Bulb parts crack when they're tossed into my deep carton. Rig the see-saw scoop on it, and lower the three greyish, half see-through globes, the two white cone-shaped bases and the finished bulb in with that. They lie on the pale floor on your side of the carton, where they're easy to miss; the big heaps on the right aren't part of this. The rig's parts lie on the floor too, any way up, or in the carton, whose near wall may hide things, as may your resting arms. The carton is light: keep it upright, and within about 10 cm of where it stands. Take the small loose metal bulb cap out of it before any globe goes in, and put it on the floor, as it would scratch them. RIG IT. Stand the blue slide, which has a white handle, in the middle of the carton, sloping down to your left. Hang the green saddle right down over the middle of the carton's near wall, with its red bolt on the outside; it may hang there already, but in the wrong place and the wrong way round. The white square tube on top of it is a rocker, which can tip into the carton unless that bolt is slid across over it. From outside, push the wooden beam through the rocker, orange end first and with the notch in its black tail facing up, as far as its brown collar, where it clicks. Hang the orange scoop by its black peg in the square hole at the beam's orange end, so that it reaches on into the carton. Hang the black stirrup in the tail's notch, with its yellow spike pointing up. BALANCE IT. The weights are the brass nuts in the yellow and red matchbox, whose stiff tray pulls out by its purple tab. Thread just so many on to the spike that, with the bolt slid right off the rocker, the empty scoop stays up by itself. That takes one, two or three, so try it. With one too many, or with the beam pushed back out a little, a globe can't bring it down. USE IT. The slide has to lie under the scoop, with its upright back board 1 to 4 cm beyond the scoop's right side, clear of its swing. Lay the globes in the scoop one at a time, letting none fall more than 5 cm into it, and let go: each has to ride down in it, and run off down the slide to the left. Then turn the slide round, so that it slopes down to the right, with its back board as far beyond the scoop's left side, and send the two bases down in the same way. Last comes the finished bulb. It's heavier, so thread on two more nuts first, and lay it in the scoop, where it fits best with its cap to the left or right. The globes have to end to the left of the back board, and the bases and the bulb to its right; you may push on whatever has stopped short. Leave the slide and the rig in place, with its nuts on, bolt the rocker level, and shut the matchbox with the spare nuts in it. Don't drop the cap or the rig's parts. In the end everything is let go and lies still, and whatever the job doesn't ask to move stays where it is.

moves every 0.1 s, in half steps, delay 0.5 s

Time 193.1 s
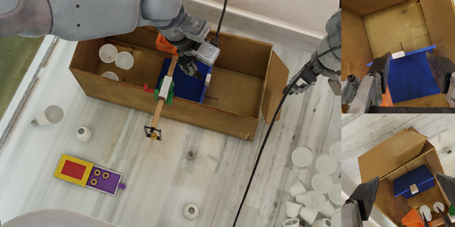C573 R578724334481598504434490425075e598587266 L532748351531594490452507413046e438631322

L498520511503486508500
L494510513501492504500
L498504507
L497500503
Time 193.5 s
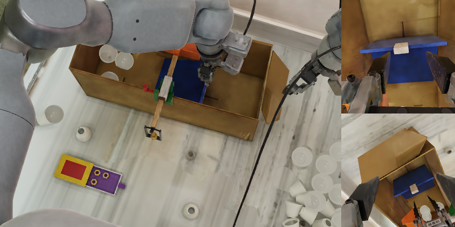C573 R578724334481598504434490425075e598587266 L534758355505600504466506406046e457634321

L497500503
hold
L497500503
hold
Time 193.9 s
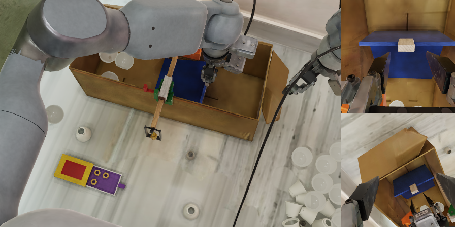C573 R578724334481598504434490425075e598587266 L534760356502600505471505404046e462637320

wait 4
L498518501
L496534501
L497548499
L500552500
L501548502
L501544504
L501524502
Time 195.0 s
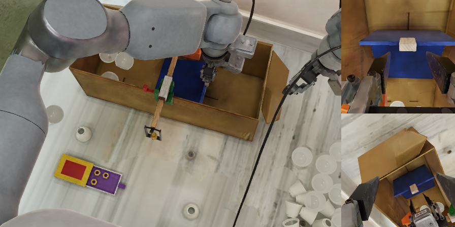C573 R578724334481598504434490425075e598587266 L533763357502600505471506404046e463639319

L500510500
hold
hold
L503500497
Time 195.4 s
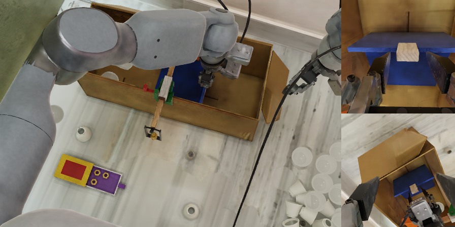C573 R578724334481598504434490425075e598587266 L533773357502600505471506404046e465645317

L503500497
L503500497
hold
L502500499502500499466
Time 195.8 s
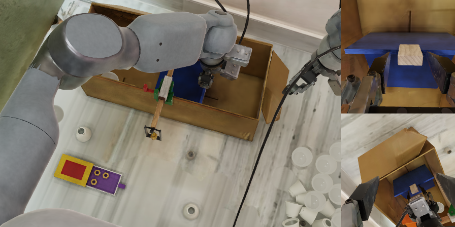C573 R578724334481598504434490425075e598587266 L532774357501600505472506404046e467646316

L502500499502498499466
L499500498500498500476
L498500501500500500485
L498500501500500500485
L498500501500500500485
hold
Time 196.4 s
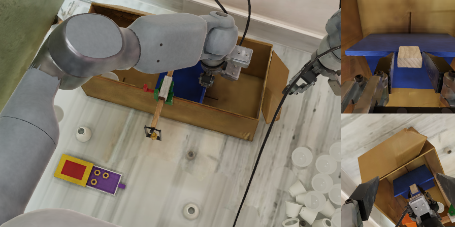C573 R578724334481598504434490425075e598587266 L533774357502600506471506404027e467646316

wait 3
L501478502499500496490
L503454501497500491490
L513414508493500473490
L524390509489500455490
L523378505487500450490
L526380495488502451490
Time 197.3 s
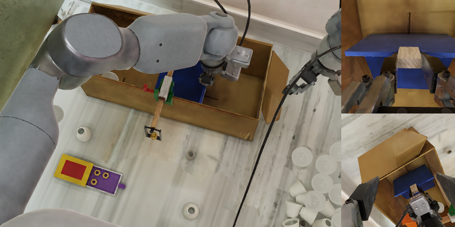C573 R578724334481598504434490425075e598587266 L533774357502600506471506404027e464645317

L540382486490502463490
L544384487493502475490
L556384485497502486490
L554388486
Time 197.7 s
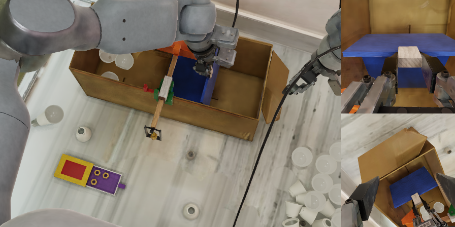C573 R578724334481598504434490425075e598587266 L534755358528596498474506404026e446637321

L554386486
L552384486
L533382493
L521380495e500424500
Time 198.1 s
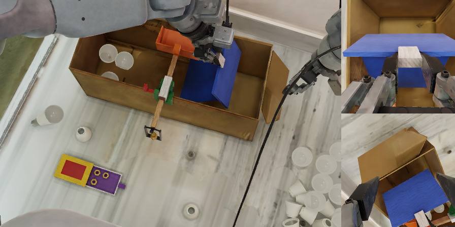C573 R578724334481598504434490425075e598587266 L540736356544589493475505403026e433631322

L501386504512510498490e488414496
L485394512523518500490
L470434510534530501490
L463468510542538500490
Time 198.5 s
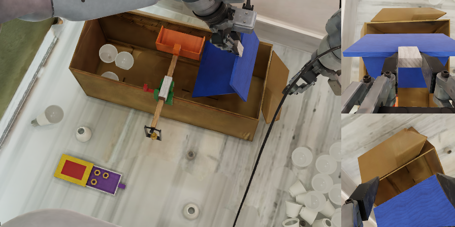C573 R578724334481598504434490425075e598587266 L548711353545589492475504403026e433620323

L454492507546540503490
L456492507546542505490e456458481
L458494506543544508490e464458481
L452498508543544513490
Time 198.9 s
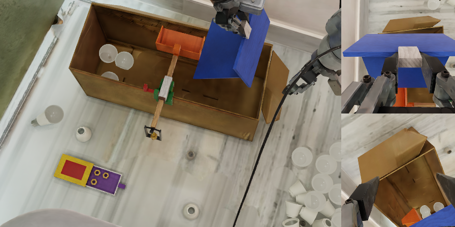C573 R578724334481598504434490425075e598587266 L546692355545589500463519409026e429607321

L451502511543542515490
L453502510541542515490
L450504509538542519490
L447506512537542521490
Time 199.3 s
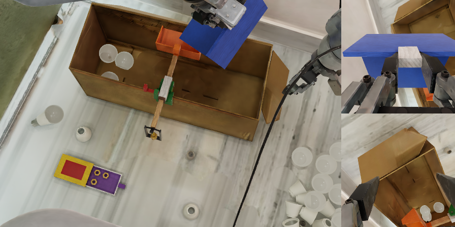C573 R578724334481598504434490425075e598587266 L536691358544588516437543436026e421599318

L448506514536544524490
L448508514536542526490
L446510514533542527490
L443514513529542530490
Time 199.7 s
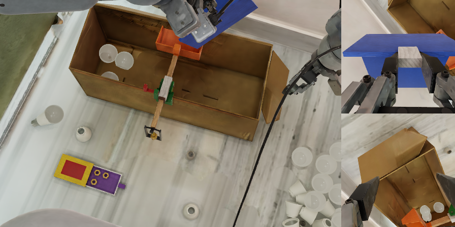C573 R578724334481598504434490425075e598587266 L525693361540586530417548473026e415593314

L441514518526542533490
L443514518525542536490
L441514520522542539490
L443516518516544541490
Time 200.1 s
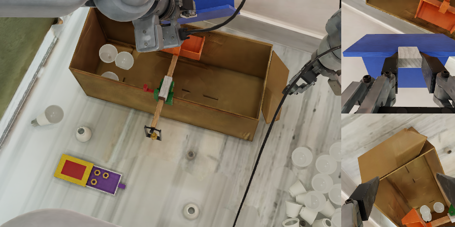C573 R578724334481598504434490425075e598587266 L514695364536584540407533514026e411588311

L441508520512544540490e510476492
L441498525510542541490e511474490
L441488527505542540490
L443482526502542542490
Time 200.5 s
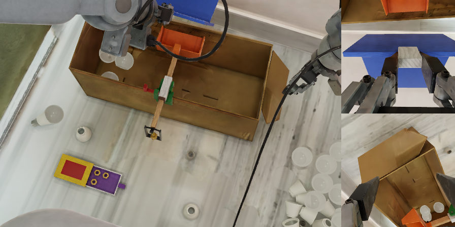C573 R578724334481598504434490425075e598587266 L501699368527585545412503547026e411583309

L442480528497542539490e555442483
L446480527490544539490e574436483
L437478532489542542490
L438480534486540539490
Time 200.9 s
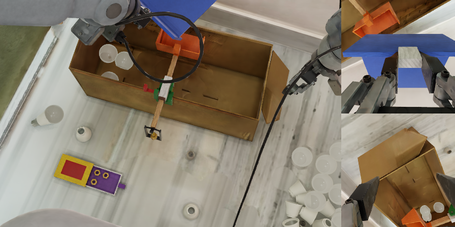C573 R578724334481598504434490425075e598587266 L489702370515589542436476573026e415577307

L447486529478540533490e595472495
L451488530474540530490e600486502
L446490533472540531490
L448498528468538530490
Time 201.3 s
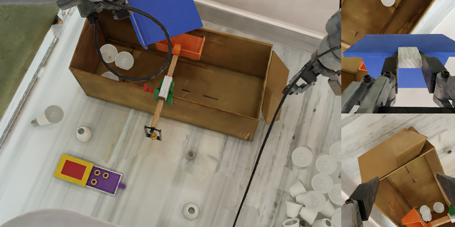C573 R578724334481598504434490425075e598587266 L477700373501595532473469591026e427568305

L462532526472532524490
L472564524479524520490e528582550
L483594512489512510490e504586547
L504610505
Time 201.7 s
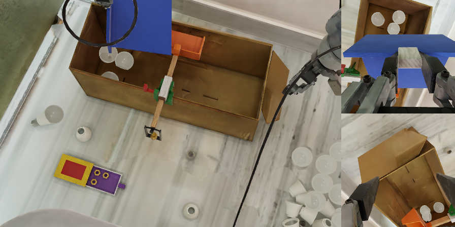C573 R578724334481598504434490425075e598587266 L466698375487598514509487599026e442567306

L516610499499500496490
L523608494498500494490
L549596489498500488490
L569586485496500482490e490570520
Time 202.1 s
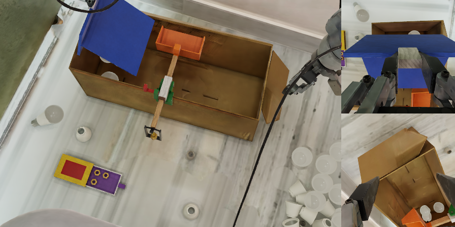C573 R578724334481598504434490425075e598587266 L459710378474597501527506596026e450579313

L580580481495502479490e487570517
L580582481494500477490
L578582482495500479490
L574584483495500480490
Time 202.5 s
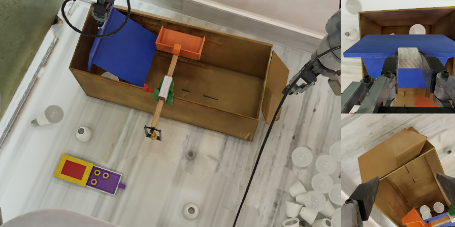C573 R578724334481598504434490425075e598587266 L464732377478598500527506596026e451594320

L553586488496500489490
L530586496
L513564502e504566499
L510542503e493546498
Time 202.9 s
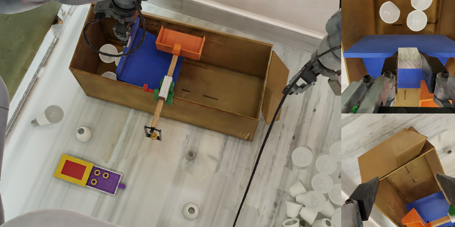C573 R578724334481598504434490425075e598587266 L479749373493600496528506596026e451609322

L510530503
L505530502
L507532502
L509530501
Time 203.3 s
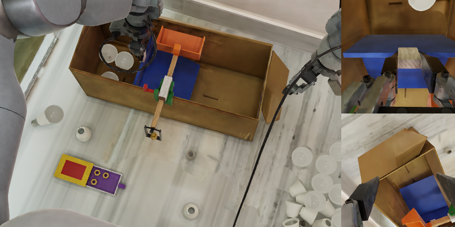C573 R578724334481598504434490425075e598587266 L485765370497600494529507595026e454623323

L507516502
L504512499
L500500500
L500500500
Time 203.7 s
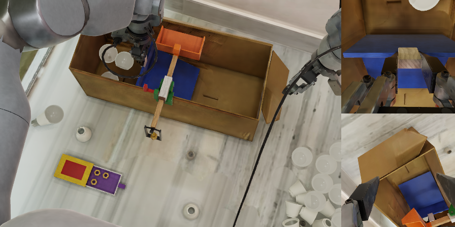C573 R578724334481598504434490425075e598587266 L486772370498600494528506596026e453630322

L499490498
L503490501
L503492503
L501496504
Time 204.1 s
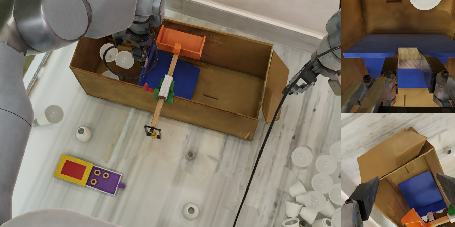C573 R578724334481598504434490425075e598587266 L486772371499600494528506596026e454631322

L501496504
L507498508506498498490
L510500511511498494490
L511500507509498495490
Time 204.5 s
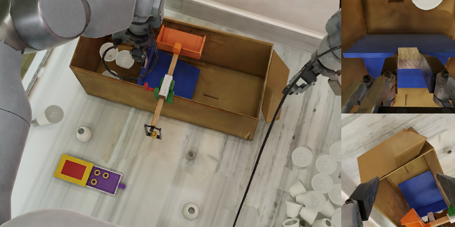C573 R578724334481598504434490425075e598587266 L486771370499600494529506596026e453630322

L508504499
L509508501
L507508502e493516498
L507504502e491512499
L506500500
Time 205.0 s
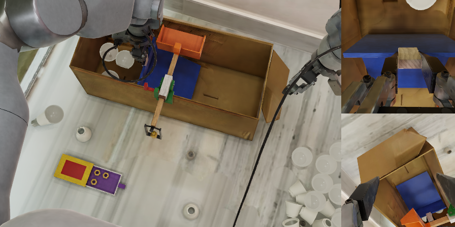C573 R578724334481598504434490425075e598587266 L486772372500600499527501596026e452630322

L504498501
hold
L503498501
L503498503
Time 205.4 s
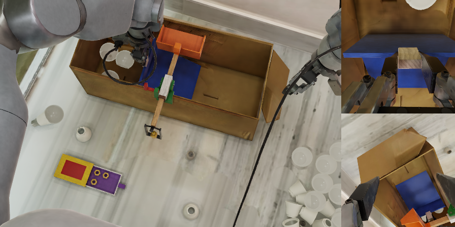C573 R578724334481598504434490425075e598587266 L487773372501600499527501596026e451630322

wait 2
L502500499500500500520
L502500499500500500520
L500478500500500500516
L500456500500500500505
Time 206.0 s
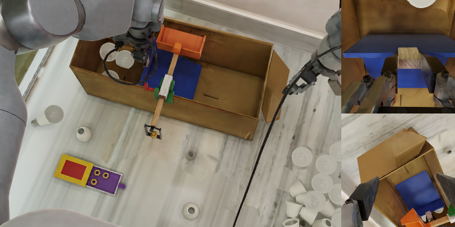C573 R578724334481598504434490425075e598587266 L487773372501600499527500596026e451631322

L499448503
L497454499
L497478492
L496494495e487500500
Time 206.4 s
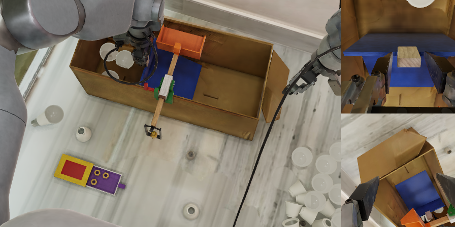C573 R578724334481598504434490425075e598587266 L488772372501600499527500596044e450629323

L494504494e489508499
L498504494
L500506494
L498504494
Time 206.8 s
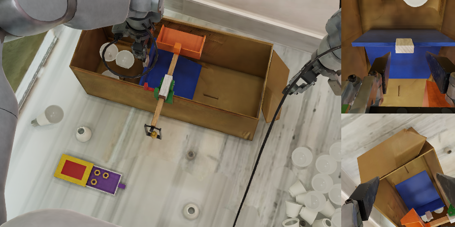C573 R578724334481598504434490425075e598587266 L488762373501600500527500596045e448623323

L499504496
hold
hold
hold
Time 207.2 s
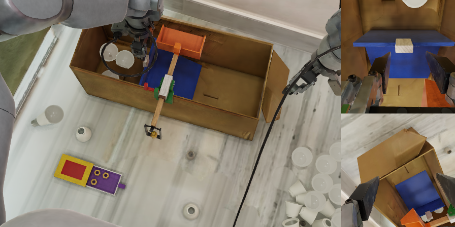C573 R578724334481598504434490425075e598587266 L487762373501600500527500596045e447622323

hold
hold
L498484494501500502527
L497468486501498502527
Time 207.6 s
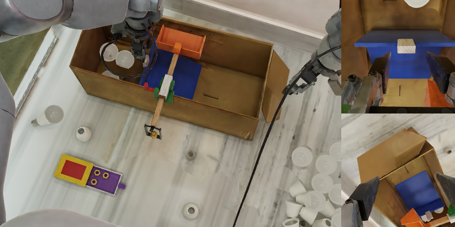C573 R578724334481598504434490425075e598587266 L487763372501600499527500596045e446622323

L488438466501496504518
L477418446502492506505
L468416424501494508500
L457426411501494508500
L443456401501494508500
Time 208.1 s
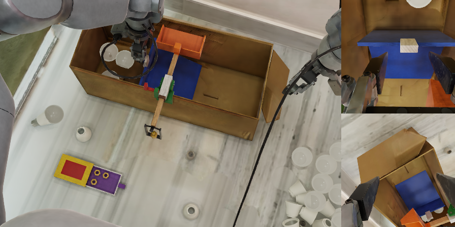C573 R578724334481598504434490425075e598587266 L487760370500600499527501596067e444618323

L433480396499494509500e459442480
L425518399498494507500e479466488
L419540414501494510500
L418566420499492511500
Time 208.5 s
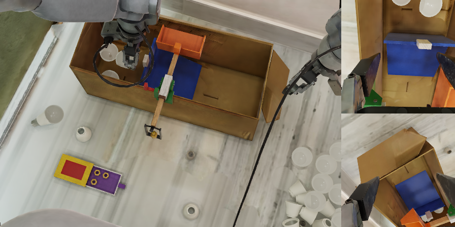C573 R578724334481598504434490425075e598587266 L480745358494600501520500598071e436604322

L428580427497492510500e512536511
L430594439497492510500e535546515
L431598454499494511500
L436604463501492510500
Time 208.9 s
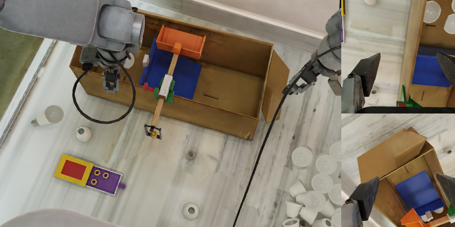C573 R578724334481598504434490425075e598587266 L465746341488599503515499599071e430597320

L445606468501492510500e538584512
L457592479501492508500e551572508
L466578493501496508500
L475554502502496506500
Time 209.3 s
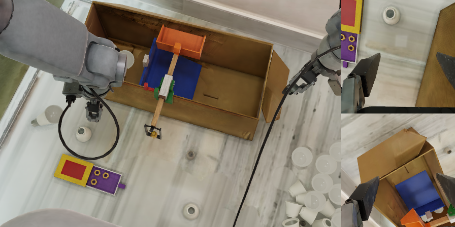C573 R578724334481598504434490425075e598587266 L452764329482598501509500600071e432607321

L486534503
L498514505e519510500
L501504504e520500502
L498500505
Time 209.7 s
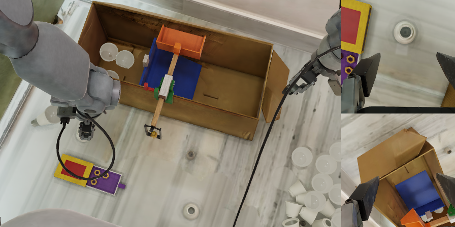C573 R578724334481598504434490425075e598587266 L443783324476597500504501600071e437621323

L496498506
L499498504
L499498504
hold
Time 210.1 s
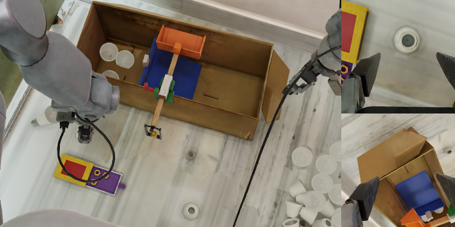C573 R578724334481598504434490425075e598587266 L442787323475597500503501600071e440626323

hold
hold
L497516499
L493530498
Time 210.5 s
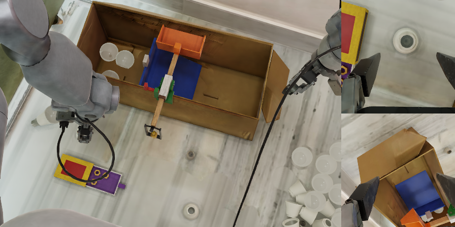C573 R578724334481598504434490425075e598587266 L442787324475597501503500600071e441626323

L490540497
L491544499
L491544499e517540494
L491544499e514540493
L487540500
L487538498
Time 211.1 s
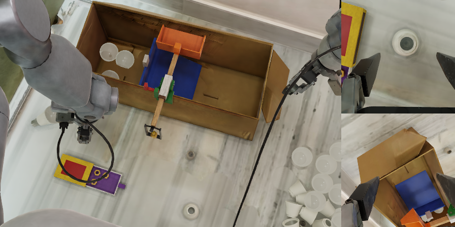C573 R578724334481598504434490425075e598587266 L440792324475597501503500600071e441630323

L493522498
L497508499
hold
hold
